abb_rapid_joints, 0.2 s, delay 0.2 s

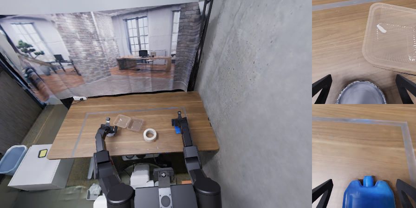R joints -39 6 6 -62 -9 3 52, 664 -212 52, 75 7 -66, 9 -100 0, 98. L joints 43 -29 -4 47 25 -29 -49, 632 418 44, 67 -14 -73, -21 -98 0, 99. Camera -73 42 1156, 65 -4 -75, -7 -100 -1
T_ROB_R: MoveAbsJ [-38.8,6.3,5.7,-62.3,-9.2,3.2,51.8], vmax, fine, tool0;
T_ROB_R: g_MoveTo 98.1;
T_ROB_L: MoveAbsJ [42.5,-29.3,-3.8,46.6,25.4,-29.1,-49.0], vmax, fine, tool0;
T_ROB_L: g_MoveTo 99.4;

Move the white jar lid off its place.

T_ROB_R: g_MoveTo 100.0;
T_ROB_L: MoveAbsJ [43.0,-29.5,-3.9,46.3,25.2,-29.0,-48.9], vmax, fine, tool0;
T_ROB_L: g_MoveTo 99.1;
